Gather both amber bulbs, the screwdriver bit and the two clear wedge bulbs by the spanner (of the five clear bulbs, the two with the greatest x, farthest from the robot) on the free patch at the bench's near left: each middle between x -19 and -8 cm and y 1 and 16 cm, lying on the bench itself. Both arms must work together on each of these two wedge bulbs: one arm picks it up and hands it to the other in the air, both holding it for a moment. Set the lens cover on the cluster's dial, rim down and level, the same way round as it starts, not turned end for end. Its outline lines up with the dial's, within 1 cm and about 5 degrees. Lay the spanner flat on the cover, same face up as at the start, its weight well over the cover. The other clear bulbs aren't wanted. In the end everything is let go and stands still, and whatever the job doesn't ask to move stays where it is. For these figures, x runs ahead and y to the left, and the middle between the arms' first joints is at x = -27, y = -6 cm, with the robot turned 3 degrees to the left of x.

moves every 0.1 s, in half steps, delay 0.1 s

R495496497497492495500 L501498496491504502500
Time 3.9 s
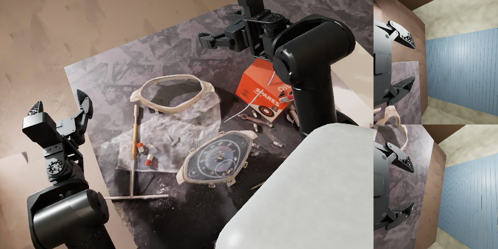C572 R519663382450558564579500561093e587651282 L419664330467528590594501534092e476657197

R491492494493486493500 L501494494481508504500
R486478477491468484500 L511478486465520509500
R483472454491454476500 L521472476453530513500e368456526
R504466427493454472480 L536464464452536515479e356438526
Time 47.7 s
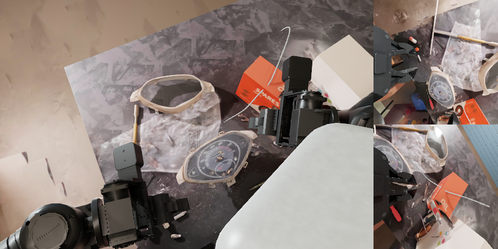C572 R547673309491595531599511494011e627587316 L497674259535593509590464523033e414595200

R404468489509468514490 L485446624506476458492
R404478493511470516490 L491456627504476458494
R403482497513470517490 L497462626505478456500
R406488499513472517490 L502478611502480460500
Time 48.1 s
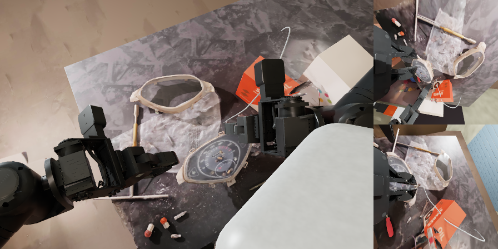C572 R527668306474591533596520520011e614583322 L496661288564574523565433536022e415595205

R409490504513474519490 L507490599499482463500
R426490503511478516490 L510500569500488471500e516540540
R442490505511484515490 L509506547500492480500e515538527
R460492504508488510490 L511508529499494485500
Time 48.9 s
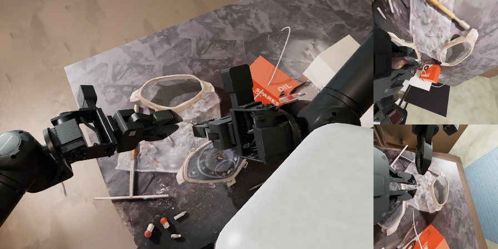C572 R509667306456583535587529540010e605583325 L499661306578555531540419542022e418603215

R496494501
R496494501
R496494499
R496494499
R496494501
R496494501
R496494501
R494494501
R494494501
R496494501
R496494501
R496494501
R496496499
R496496499
R496496499
R496496499
R496496499
R496496499
R496496499
R496496499
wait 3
L507506504499506504500
L517512507500512508500
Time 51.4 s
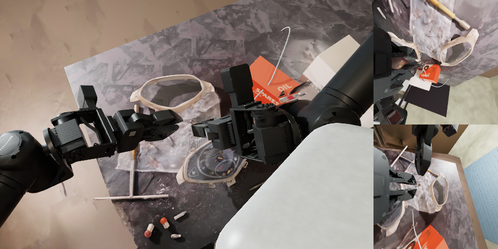C572 R509666306456582535587530540010e605583325 L499661306578555531541419542022e418603216

L522512511500510508500
L519510508501508506500
L515510507501506504500
L511508506
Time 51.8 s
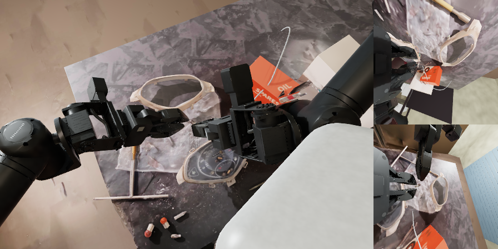C572 R509666306456582535587530540010e605583325 L503663308577559526547421539022e420603222

L509510504500502502500
L509510504
L511510504
L507510504e507516504
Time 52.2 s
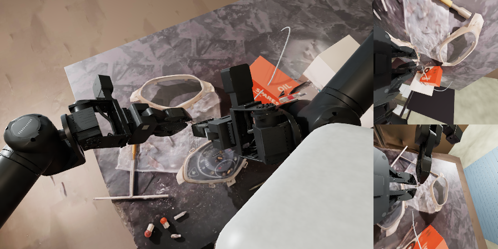C572 R509666306456582535587530540010e605583325 L505665309577559525549421538022e421604224

L505508503e505516503
L504502503500500500478
L502500500500502500478
L502500500500500500486
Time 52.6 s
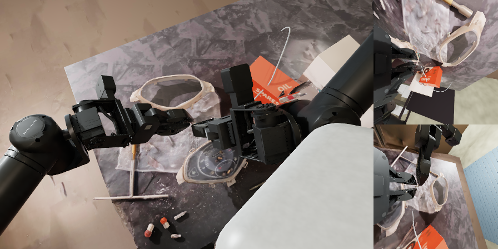C572 R509666306456582535587530540010e605583325 L506666309576560525549422538011e422606224

L500500500500500500492
L500500500500500500492
L500500500500500500492
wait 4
R500500500500500502514
R500500500500500502507
R500502500500500500505
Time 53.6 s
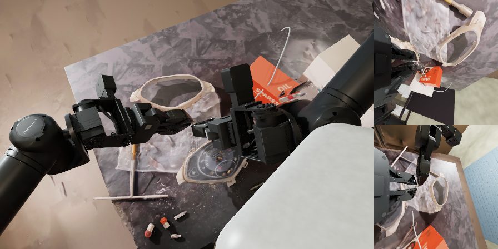C572 R508666306455582535586531540017e605583325 L506666309576560525549421538008e422606224

R504504501
R504504499
R504502501
R514490493
R525478487
R562476468499502494500 L488492489
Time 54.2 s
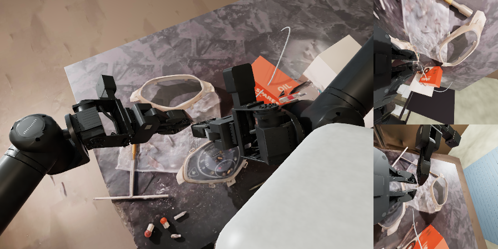C572 R510664305455582535586530540017e607583324 L506666309576560524549422538008e422606223

R597480454498502489500 L475484481500500502492
R618504450498498487500 L461484441495496513492
R627524458503498486500 L456486403494494519492
R633546470506494483507 L463500378489494522492
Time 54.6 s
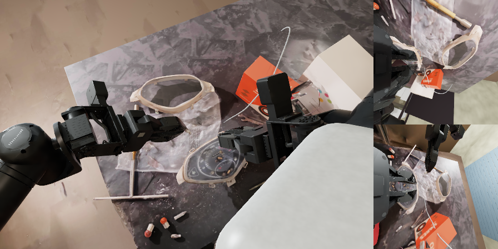C572 R528661298459583536587525542017e623583317 L501664301572565524553425541008e418603216

R631558477507490485507 L469514371485494525492
R624564503515486489507e719582203 L476524367481492525492e493480394
R615568519518482491500 L477530369477490524492e500484400
R612576559530474494500e593516213 L481540374473490523492
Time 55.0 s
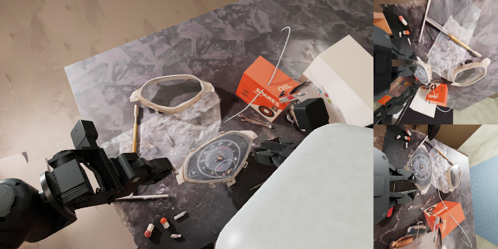C572 R549670294459583538582516554023e654590287 L494668275558580519563442552008e415597194

R631596577535470487500e545470295 L480546378469488522492
R614590574529476486500e515464407 L479556382465486523492
R567568554520478492500 L480564388461484523492
R529540537513484496500 L486564409462486519492
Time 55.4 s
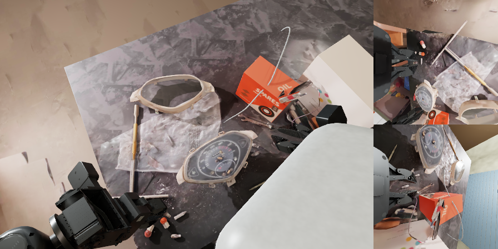C572 R566684308453574547569498572024e665590253 L488678251541591503565468569008e416595182

R516530522507490497500 L488562426464486517492
R507514507 L492554447473488513492
R504506501 L498546461478492510492
R500502498 L497532477484494507492
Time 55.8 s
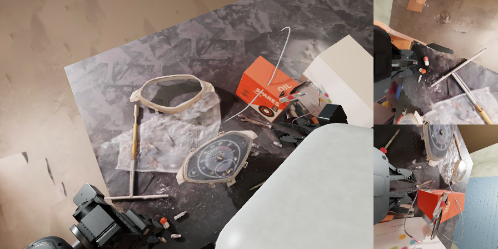C572 R568689313450572548564494576024e665590255 L485690237530594485560493580008e416598183

R500502498 L498520487489496504492
L497510493496498501514
R503502496 L500504498498500500513
R503502496 L498502498500500500511
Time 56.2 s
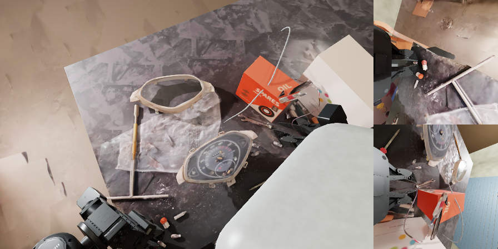C572 R568689313450572548564494576024e665590255 L485694235528594480558500581013e416601186

hold
hold
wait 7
R505492495 L499494506505506497500
R510484492 L498488510509510494500
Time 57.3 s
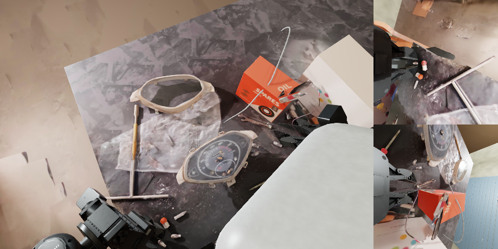C572 R569689312450573548564494576024e665589254 L485693235529594480559499581020e416600185

R519470487 L490482520516514491500
R526460481 L489476526523520488500
R531456478 L485474536527526487500
R531456478e493434445 L482472541529528487500
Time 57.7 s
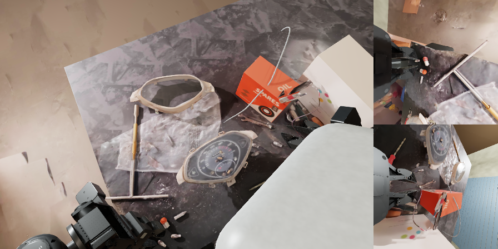C572 R573683308450573547564494576024e665582244 L485689238535593488569483570020e416597182

R529456479e487428453 L479470555535534487506
R531458476 L481468564540540486506
R503458474498502498500 L480470580544546486518
R477458475494504499500 L481470592547550489515
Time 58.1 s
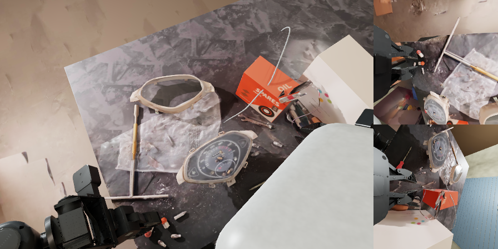C572 R578674303451573547565494576024e663571235 L483683248545589501581459541027e415595184

R438468494490504498500e516518564 L481474602548550493524
R426486514489504492500e529566638 L485478607546550497517
R412494529493498486500 L490480612543552500524
R421502547496498481500 L491482615540552502517
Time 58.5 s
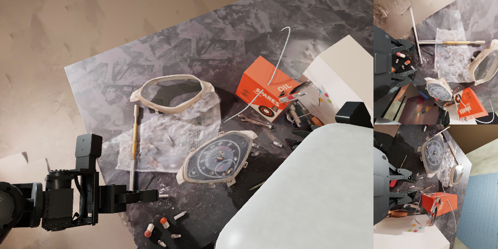C572 R566671302460581542570498572024e662577256 L479679269552585512585450486054e415598198

R432514556497496477494 L495486615538552506524e515530589
R446524556497496475494 L497488616535552509517e519526586
R460526547495496476495 L505490615533552509524
R471526541494496480500 L502494613530554512517
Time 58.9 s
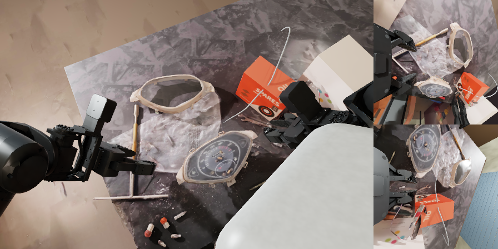C572 R557676310473589538568490573020e652587292 L477678289552584513576462448077e417601214

R478526536493498482500 L501498606526556513512
R484524529493500484500 L498502604523556517505
R487524524493498486500 L494508603518556520500
R489524522493498486500 L492510602516556520500
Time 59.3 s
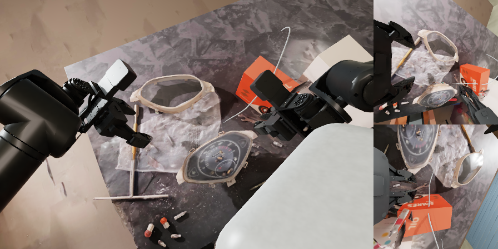C572 R553682315484594531565486575019e639588307 L476678311547588509550482415092e423598231

R490522518492500488500 L490510600516558522500
R491520515494500491500 L486510599514558523500
R494520511492500490500 L489508585511550518500e574506578
R494522507490500490500 L488506571507542516500e574512566
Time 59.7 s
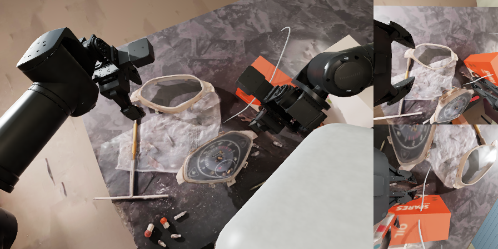C572 R552687318493596525563485576019e631589314 L474680331536593501511497401092e435596248

R494516507493500493500 L492504547504528511500
R497512504495500495500 L500502533503516507500
R498506502 L499500516502508502500
L501500506
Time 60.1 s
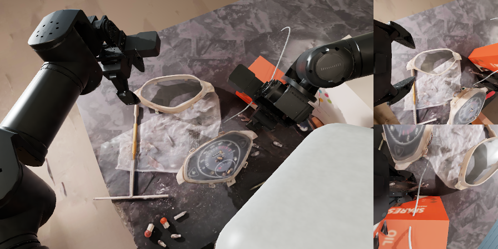C572 R552690319497598521563485577019e626589317 L472681339529596497493500400092e445597257

hold
L504500501
L504498503
hold
L504498501
L504498501
hold
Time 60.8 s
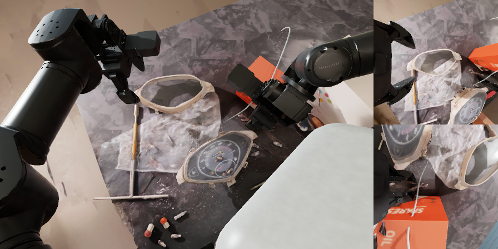C572 R551690319498598520563486577019e625589317 L472681340529596497492500400092e446597258

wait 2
R500506502
R502512502
R502512500
R502512500
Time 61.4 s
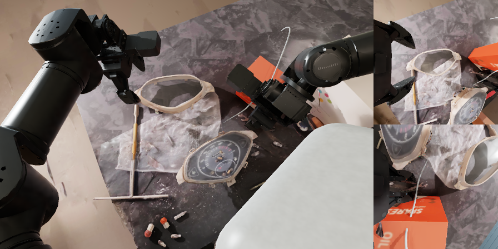C572 R551691319497598520563486577019e625589317 L472681340529596497492500400092e446597258

R502514502
R502514500
R502512498
R502512500
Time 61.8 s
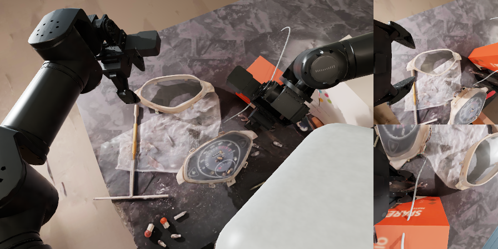C572 R551693320497598520563486577019e625590317 L472681340529596497492500400092e446597258

R502510500
R500510500
R500510500
R500500500
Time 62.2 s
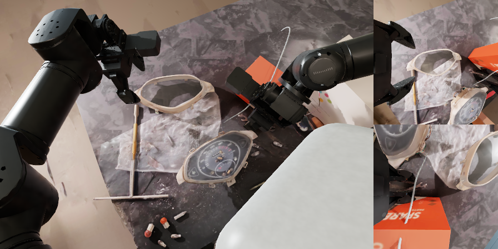C572 R551695320497598520562486577019e624591317 L472681340529596497492500400092e446597258

hold
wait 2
R500500500500500500487
R500500500500500500487
R500500500500500500491
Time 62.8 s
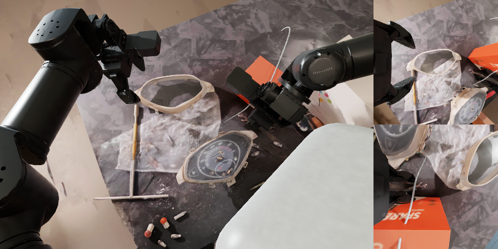C572 R551695320497598520563486577014e624591317 L472680340529596497492500400092e446597258

R500500500500500500493
R500500500500500500494
R500500500500500500494
hold
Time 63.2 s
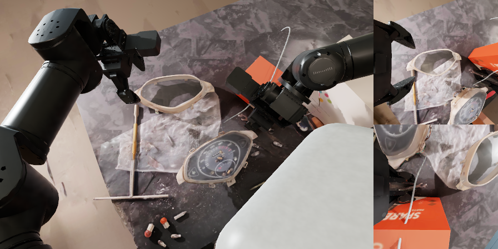C572 R551695320497598520563486577013e624591317 L472680340529596497492500400092e446597258

hold
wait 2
R502492498500500498487 L504512499500496500500
R505482495 L509524498500494500500
R504468493502498498490 L511538494
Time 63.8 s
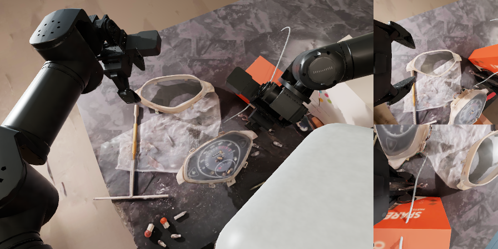C572 R552694319498598520563485577013e624590317 L473681340529596499494500400092e446598258

R506458493503498496490 L509544494500496500500
R502448490501496496490 L506540493
R502442488501496494490 L504532493
R496434487501496494490 L501522496
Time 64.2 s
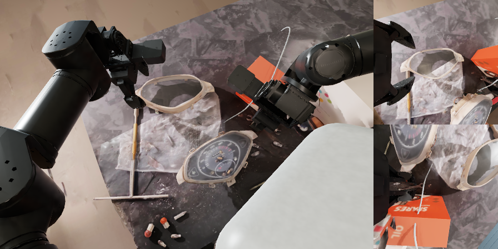C572 R554685316502598520561483578013e625587317 L474689340529596500496501400092e447601258

R491430484501494496490 L500514498
R489452494 L498508498
R485454493500496498490e482462509 L498506498498500502466
R480442486497494495490e471450513 L500504498498500502466
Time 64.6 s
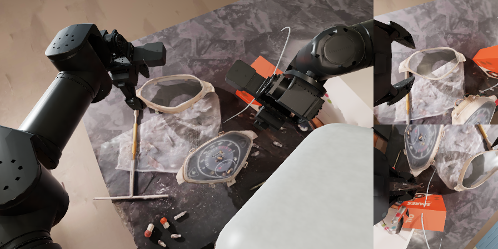C572 R553674313505598520558481579013e624582318 L475691340529596499496501400090e448602258

R476432489499492496490 L500504498500500500470
R473434501494494499490 L498504498500500500486
R467432512491496504490 L496504497500500500488
R464430517491500506490e482438496 L496504497500500500488
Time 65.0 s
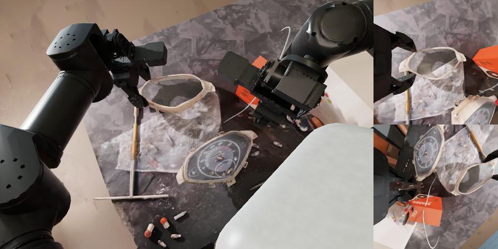C572 R549662311506599514554484583013e618574320 L475691340529596499496500400071e448602258

R473448513495500505490e482442496 L496504497500500500488
R495454534495504503490 L496504497
R508452542489508504490 L497504495
R504452552491510506490 L497504495
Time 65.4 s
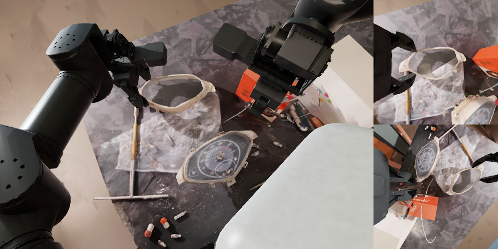C572 R546649316503600506555493583012e617564319 L475691340529596499495501400071e448602258

R500462539493508505490e504468489 L496504497
R504470531495508503490e502466488 L496504497
R510476531498506502490 L496504497
R509482526 L496504497
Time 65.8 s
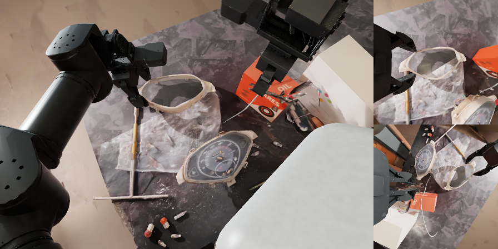C572 R546643322501600502559498581012e618560317 L475691340529596500496501400071e448602258

R508486520498504502490 L496504497
R507488516496504501490e498474491 L496504497
R505490513e496470491 L496504497
R505492513 L496504497
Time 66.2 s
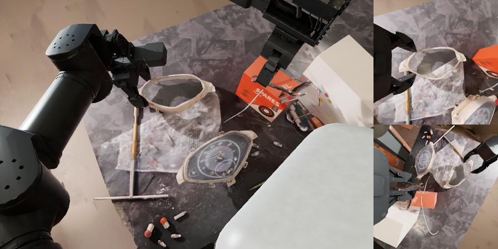C572 R547640325500600499561501579012e618558316 L475691340529596500496501400071e448602258

R504494509500502500490 L496504497e501512496
R504494509 L498504498e503512496
R504492511498504500490e494474491
R504494509e492468490
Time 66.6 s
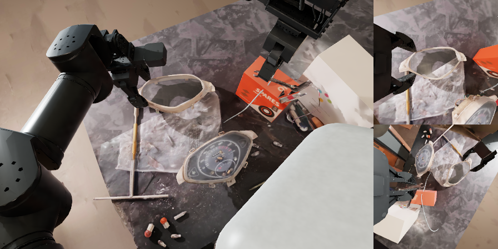C572 R548639327499600498562502579012e618555315 L475691340529596499495501400070e448603258

R506496509 L498502498
R504500503 L498502498
hold
hold
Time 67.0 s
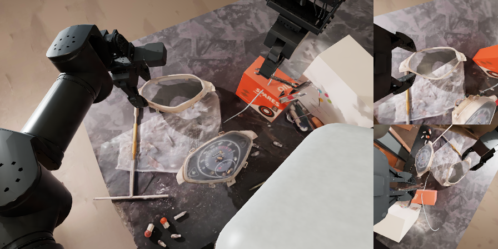C572 R549638328500600498563501578012e617552314 L475691340529596500496501400070e448603257

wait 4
L499492496497496495490
L500484492498494491490
L504462482500486482490
L509440473501480474490
L520428449503472474490
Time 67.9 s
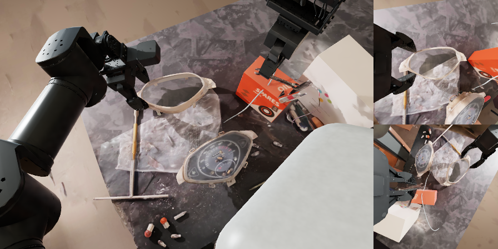C572 R549638328500600498563501578012e617552314 L475687336538592500503498400070e442603252

L535422429505468475490
L549428410506472479490
L552434406507472483490
L561444400506476489490
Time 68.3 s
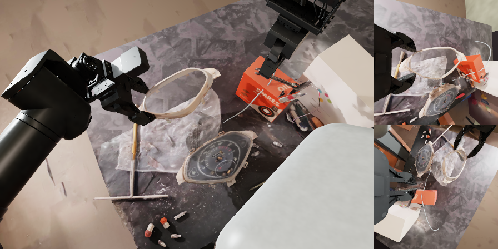C572 R549638328500600498563501578012e617552314 L482674321551585513528498404070e426602234

L561450400506480493490e470518418
L565458399504486501490e485522442
L567464401503488507490
L565474411501496516490
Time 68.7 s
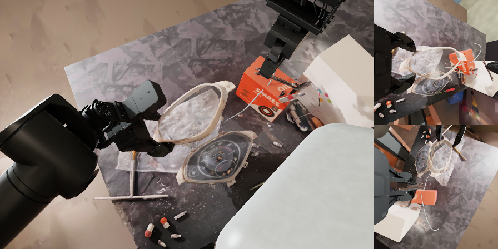C572 R549638328500600498563501578012e617552314 L494667300549584522543499410070e420605221

L559484420500502522490
L554488444499510524490
L544492462499512524490
L528496483498510522490
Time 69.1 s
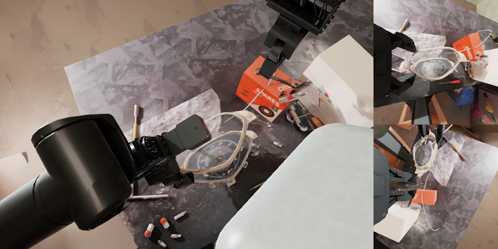C572 R549638328500600498563501578012e617552314 L504666283535592519542503409070e425608229

L513504488495510524490e527428579
L509504496496508520490e523438558
L507502497497506514490
L504500503501504506490
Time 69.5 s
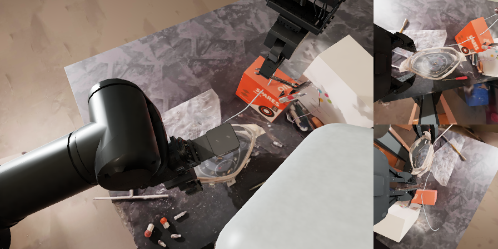C572 R549638328500600498563501578012e617552314 L507667280523596514536505407070e430597242

L504498503e501482506
L504496503e500484502
L499496504
L501496504
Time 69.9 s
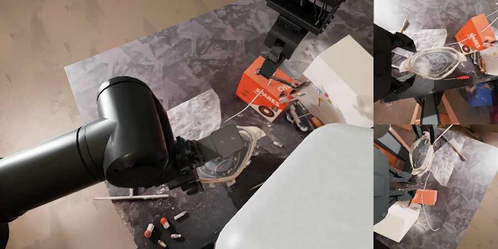C572 R549638328500600498563501578012e617552314 L507667280521597514534506406070e431594244

L501496504
L503496505
L503496505
L502496502
L502496502
L503496505
L503496505
L504496503
L503496505
L503494505
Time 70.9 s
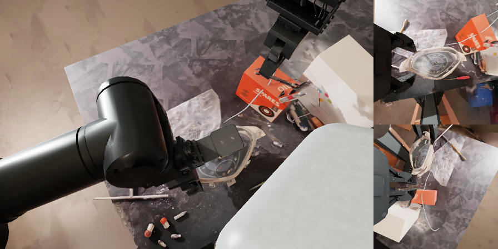C572 R549638328500600498563501578012e617552314 L507667280521597514534506406070e431594244

L503494505
L503494505
L503496505
L503496505
L503496505
L503496505
L503496505
L503496505
L502496502
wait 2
L504504501
L506510501
L504512499e499474504
L503514496e497466504
L492514498
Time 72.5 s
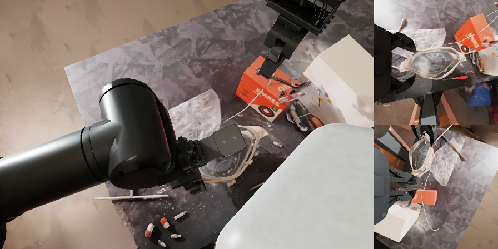C572 R549638328500600498563501578012e617552314 L509668280522596514534506406070e431593245

L495514497
L498512498e500478502
L500516498e500470502
L492514498
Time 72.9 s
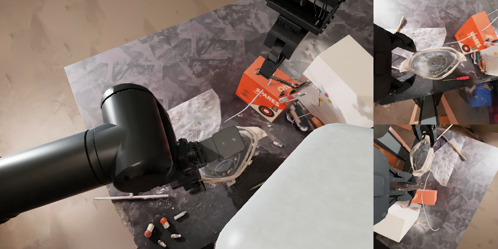C572 R549638328500600498563501578012e617552314 L509671280522596514534506406070e430589245

L495514497
L498514498
L499514496e502480502
L499514496e501476504
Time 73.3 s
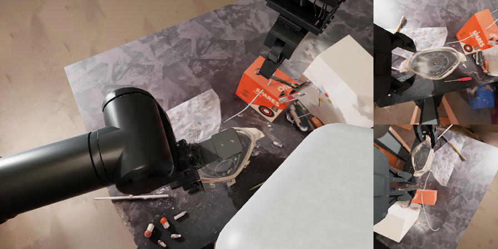C572 R549638328500600498563501578012e617552314 L508673280522597514534506406070e430588245

L492514498
L498514498
L500512498
L500514498
